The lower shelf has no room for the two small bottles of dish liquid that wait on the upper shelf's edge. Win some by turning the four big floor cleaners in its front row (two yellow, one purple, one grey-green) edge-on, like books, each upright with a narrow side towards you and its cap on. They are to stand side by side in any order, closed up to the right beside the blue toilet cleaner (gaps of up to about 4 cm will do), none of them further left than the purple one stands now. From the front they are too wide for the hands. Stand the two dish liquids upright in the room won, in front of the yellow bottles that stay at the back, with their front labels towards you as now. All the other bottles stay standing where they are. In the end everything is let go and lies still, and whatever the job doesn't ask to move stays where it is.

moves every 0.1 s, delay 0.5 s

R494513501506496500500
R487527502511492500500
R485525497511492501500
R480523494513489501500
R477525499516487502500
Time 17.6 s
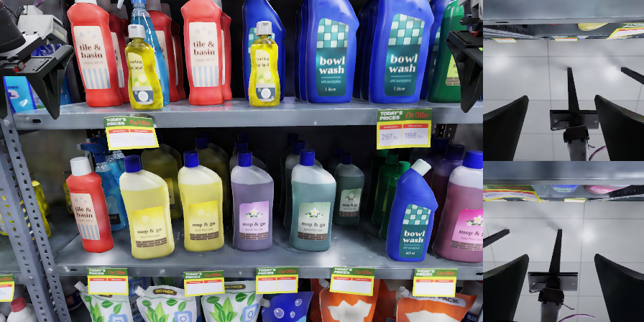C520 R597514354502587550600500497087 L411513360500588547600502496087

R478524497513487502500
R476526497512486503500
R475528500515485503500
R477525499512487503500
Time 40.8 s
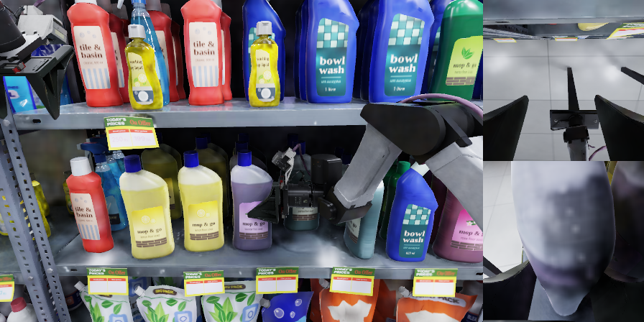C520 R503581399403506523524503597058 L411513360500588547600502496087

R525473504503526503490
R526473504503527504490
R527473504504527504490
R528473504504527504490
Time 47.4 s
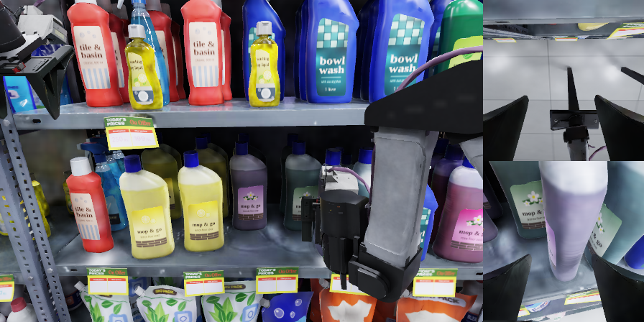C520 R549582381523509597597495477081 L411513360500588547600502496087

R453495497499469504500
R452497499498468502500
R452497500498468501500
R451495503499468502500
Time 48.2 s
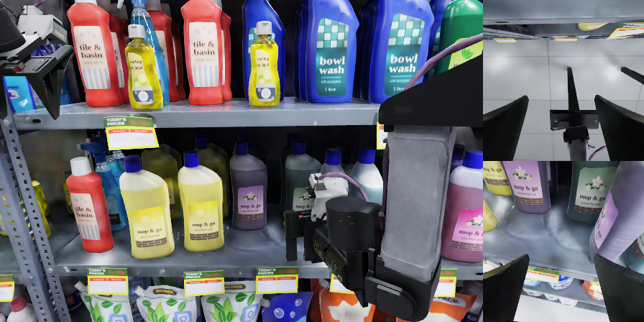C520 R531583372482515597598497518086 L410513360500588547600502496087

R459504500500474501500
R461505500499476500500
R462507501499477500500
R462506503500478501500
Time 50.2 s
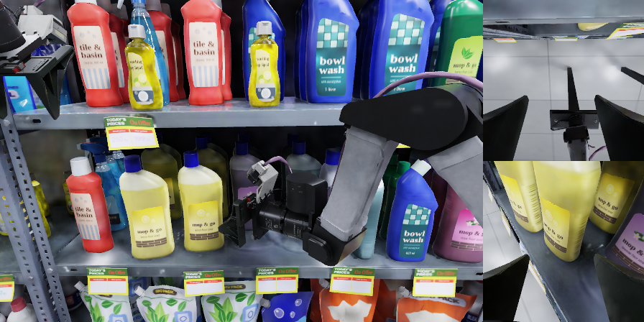C520 R491580384420506560560499580086 L410513360500588547600502496087

R497507497498496500500
R497505497498496500500
R498506497498496500500
R497505497498496500500
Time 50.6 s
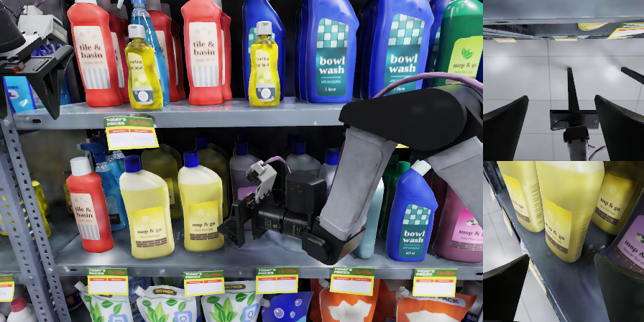C520 R490580384419506559559499581086 L410513360500588547600502496087

R497505497498496500500
R497505497498496500500
R497505497498496500500
R497505497498496500500
R498505497498497500500
R498504497
R499503498
R499502499
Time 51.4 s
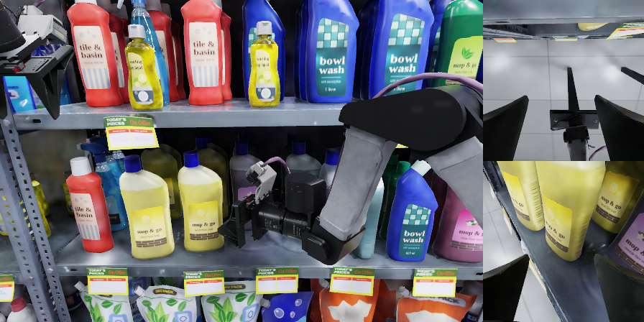C520 R490581384419507558558499581086 L410513360500588547600502496087

R499502499
hold
R500502499
hold
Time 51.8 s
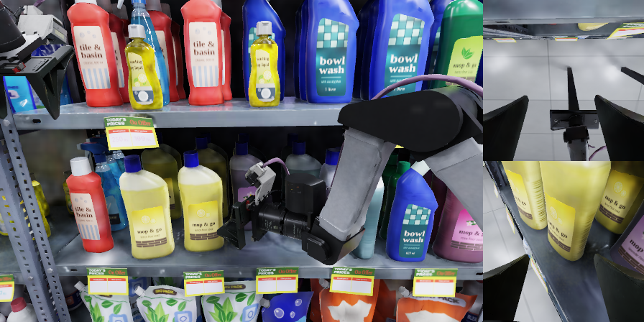C520 R490581384417507556556500583086 L410513360500588547600502496087

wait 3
R492501510499492500500
R484501519499484500500
R480498526500477501500
R477496523501473501500
R473495515502473501500
R471495507503475502500
R475496501503480501500
R479499498503486501500
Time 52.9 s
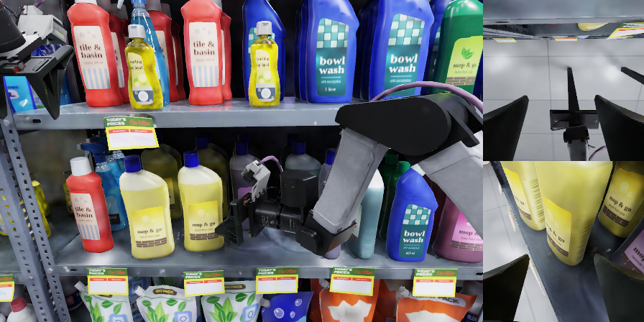C520 R487583389413509549549502587086 L410513360500588547600502496087

R482499497503490500500
R483500498502493500500
R485500499502495500500
R486499498503496500500
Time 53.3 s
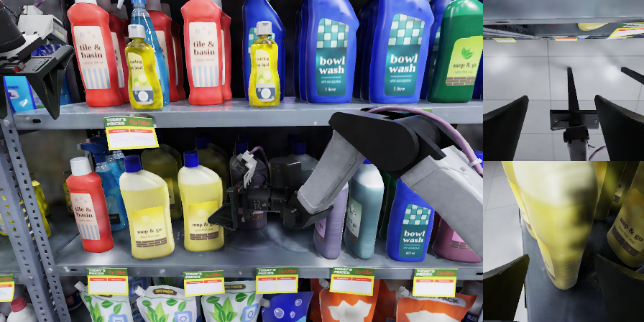C520 R479582398404508528528504596086 L410513360500588547600502496087

R486500496502496500500
R484500495502496500500
R483501494502496500500
R485501494502497500500
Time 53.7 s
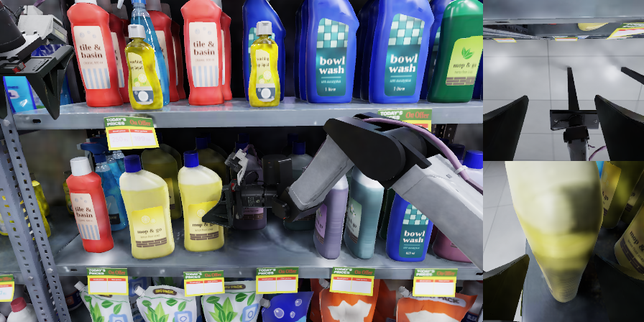C520 R475582400402507519519504598086 L410513360500588547600502496087

R488501494502497500500
R491501494
R493501494502498500460
R493501494501498500460
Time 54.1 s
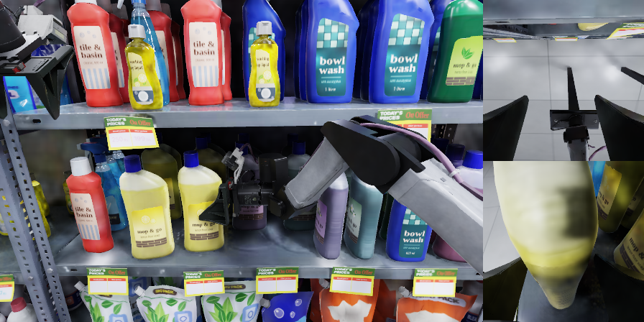C520 R473582401402507518518504598086 L410513360500588547600502496087

R493501495501498499460
R495501499502500499460
R495501499502501500460
R495501499502501500460
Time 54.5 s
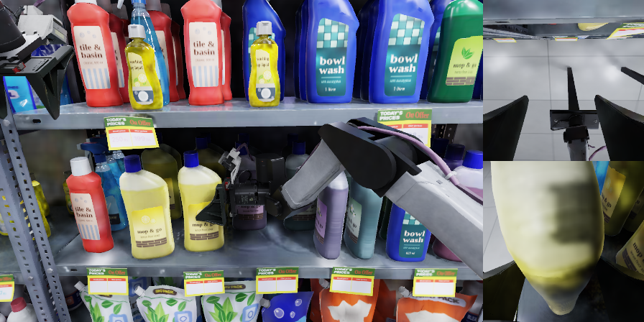C520 R471582400401507515516503599078 L410513360500588547600502496087

R496502499
R496502499
R495501499
R495501499
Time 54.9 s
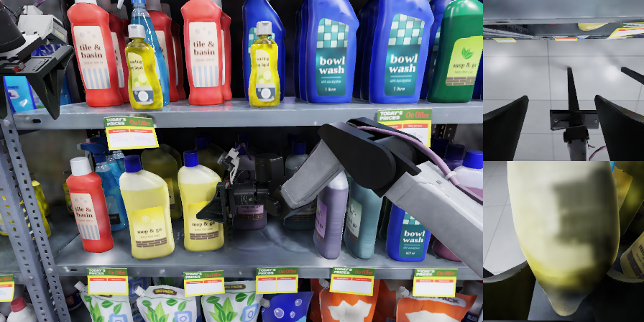C520 R470582399401507513514504599059 L410513360500588547600502496087

R496501499
R496501499
R496501499
R496501499
R496501499
R496502499
R496502499
R496502499
R496502499
R496502499
R497502499
R498502499
R499502499
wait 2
R500492500502503501490
R500483501503506502490
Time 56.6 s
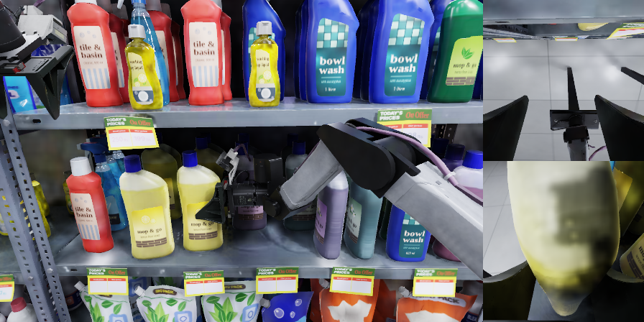C520 R469582399401507514514503599059 L410513360500588547600502496087

R506482501503512502490
R512480501502517501490
R519481501501521501490
R525481502499523502490
R530482504499525502490
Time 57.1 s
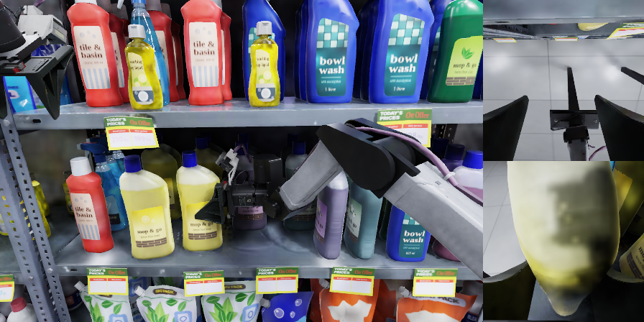C520 R469582399401506515515502599059 L410513360500588547600502496087

R532482505498526502490
R533482506497526503490
R534482506498527504490
R536483507498528504490
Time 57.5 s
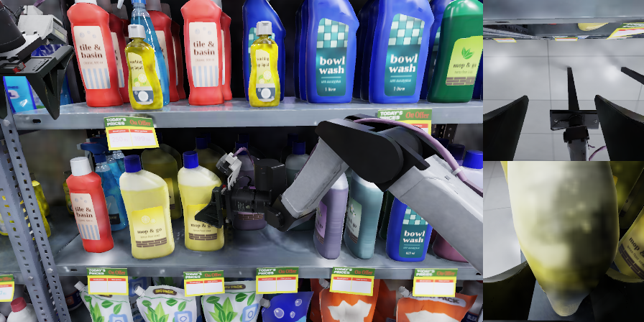C520 R471582398405505530530498595059 L410513360500588547600502496087

R537483508498528504490
R539483508498528504490
R540483508499529504490
R542482508499529504490
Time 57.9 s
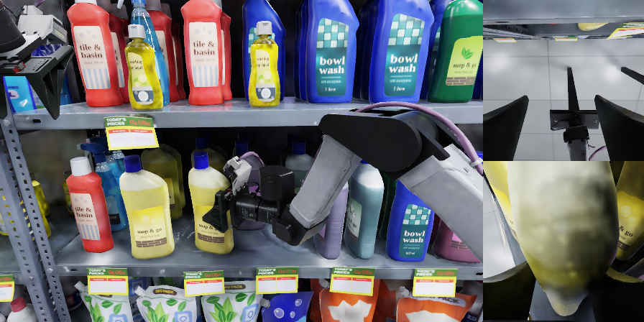C520 R477582396414506551551497586059 L410513360500588547600502496087

R544482508500529504490
R547482509501530503490
R549482510501531503490
R551481510501531502490
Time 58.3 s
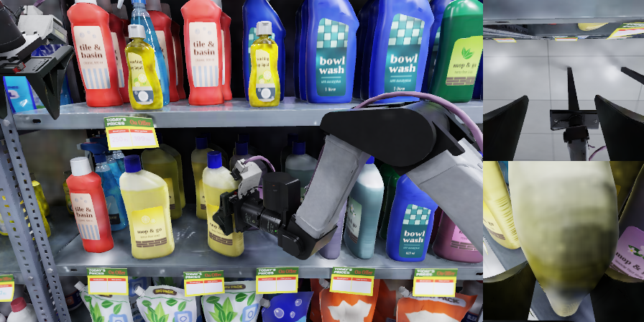C520 R486582395433506574574498567059 L410513360500588547600502496087

R554481510502532502490
R556481510502532502490
R559481510502533502490
R560480510502534502490
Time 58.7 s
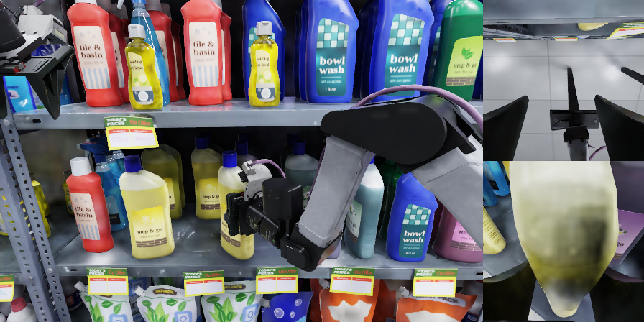C520 R494582395453506588588500547059 L410513360500588547600502496087

R561480509501535502490
R559480507502532502490
R556479506502529503490
R550480506502525503490
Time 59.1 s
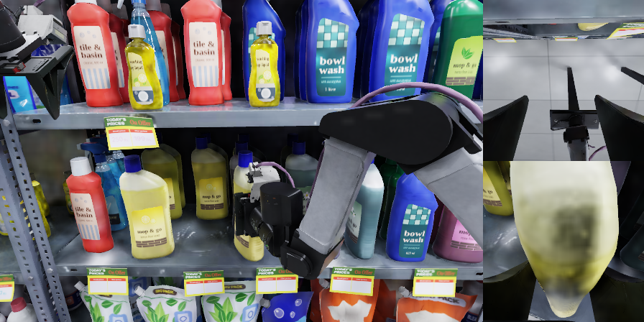C520 R502582394472506596596501528058 L410513360500588547600502496087

R544479506502519502490
R541480506503515502490
R539480506503513502490
R537480507502512502490
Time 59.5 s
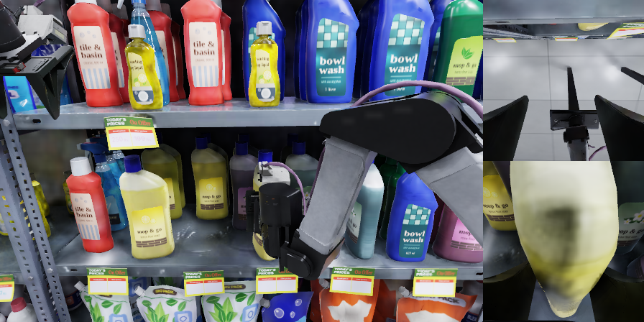C520 R514582395501506600600500499058 L410513360500588547600502496087

R535480507502511502490
R534480507502510502490
R534480507503510502490
R533480507503510502490
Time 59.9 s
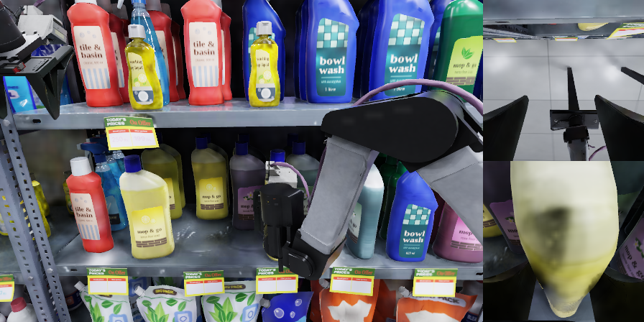C520 R520582395512506599599500488058 L410513360500588547600502496087

R530480507503509502490
R528480506502509502490
R526480506502508501490
R525480506503508502490
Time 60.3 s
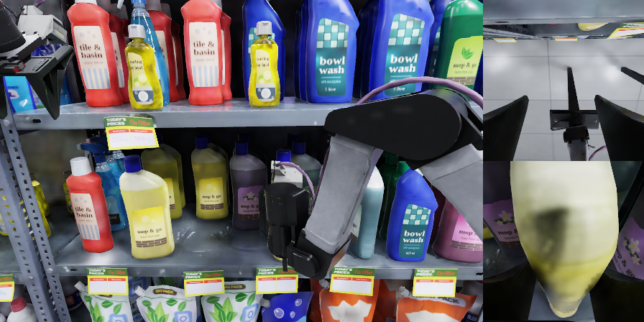C520 R524582395515506599599500485058 L410513360500588547600502496087

R524480507503508502490
R524480506502508502490
R524480506503508502490
R524480507503508502490
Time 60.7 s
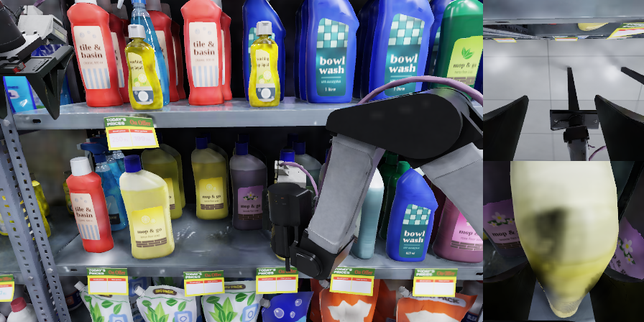C520 R526582395517506598599500483058 L410513360500588547600502496087

R524480506502508502490
R523480506503507502490
R523480507503507502490
R523480506502507502490
R523480506502507502490
R523480507503507502490
R523480507503507502490
R522480507503507502490
R522480507503507502490
R522480507503507502490
R522480507503507502490
R522480507503507502490
R519481506503507502490
R511481505503505502490
R500482503503501503490
R492481502504498503490
R490481503504497504490
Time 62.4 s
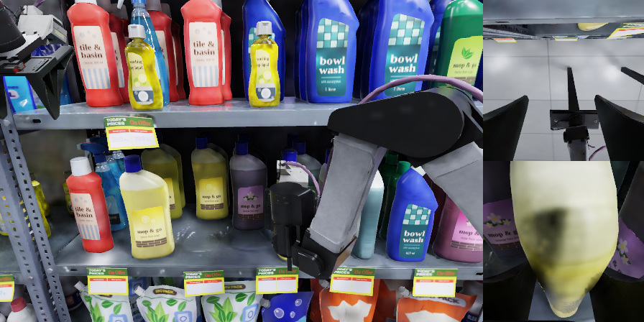C520 R528582395519506598598500481058 L410513360500588547600502496087

R490482503504497504490
R492491502502499502490
R494501502500500500490
R494500502500500500514
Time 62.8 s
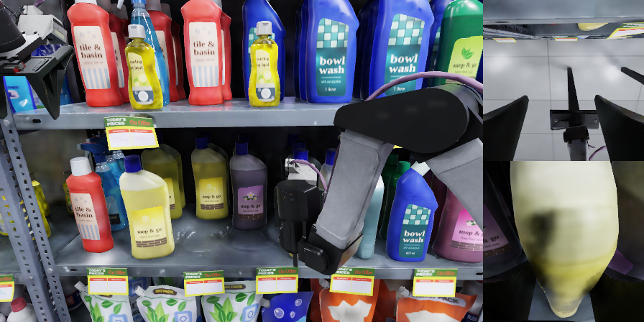C520 R535582396526507596597498474059 L410513360500588547600502496087

R494500502500500500514
R494499502500499500513
R489500503500497501500
R486501503500495502500
R486500503500495502500
R486501503500495502500
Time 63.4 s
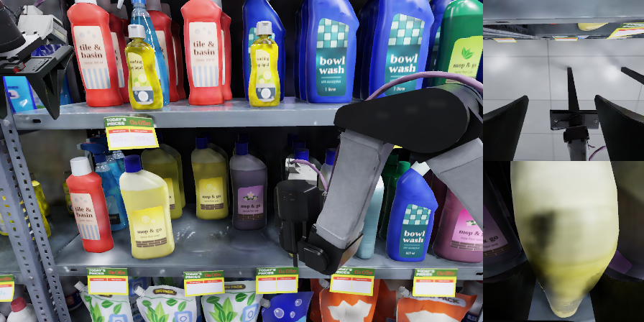C520 R535582396528507596596497472065 L410513360500588547600502496087

R483501498500495502500
R480501493500495502500
R477501483500495502500
R477501474500496502500
